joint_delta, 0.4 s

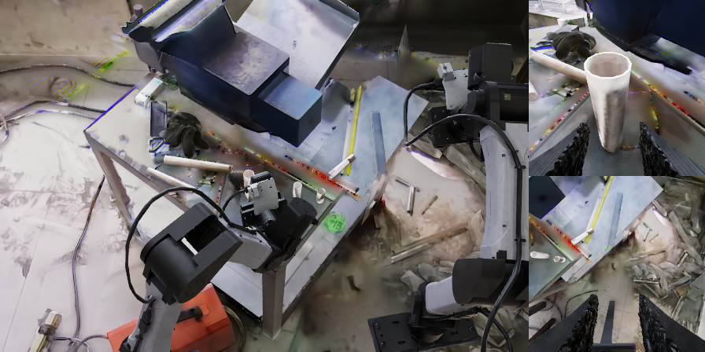R joints -14 77 99 -85 -6 -12, 272 -328 303, 46 0 -89, -2 -100 -1, 38. L joints -57 116 52 21 -61 -39, 348 12 51, 92 17 -34, 18 -98 0, 45. Camera -249 88 1106, 51 -9 -85, -17 -98 0

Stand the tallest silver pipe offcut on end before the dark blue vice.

R500500500500500500501 L435320445294533373501
